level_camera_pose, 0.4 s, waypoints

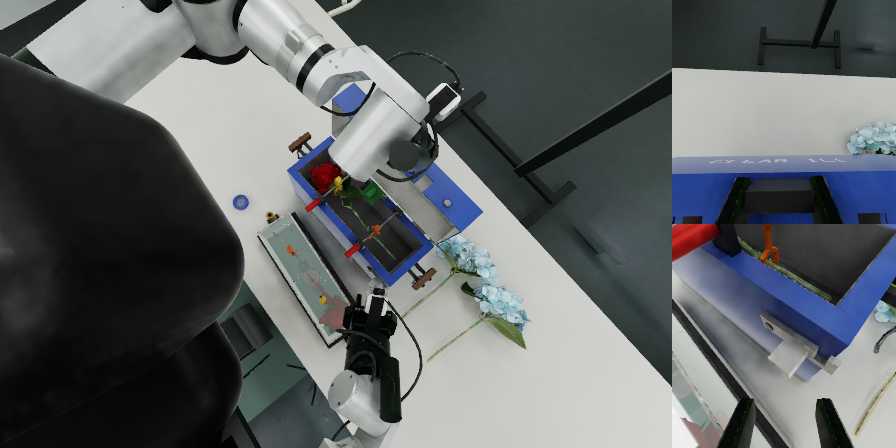R 80 755 -22, 12 70 70, 99 0 -17, 43. L 147 555 281, 40 85 35, 66 0 -75, 40. Camera 894, 0 98 22, 100 0 0
R520689245512570570599500483043 L537639320540585535566500425040

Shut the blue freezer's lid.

R520689245512570570599500483044 L533637317538586533566500424034
